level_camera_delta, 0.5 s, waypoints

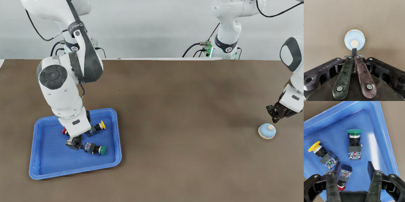R -242 793 401, 1 100 0, -22 0 -97, 58. L 484 781 485, -1 100 1, -100 -1 -7, 0. Camera 874, 1 81 59, 100 -1 0

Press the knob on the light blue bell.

R445465530501500501531 L500500500500500500501
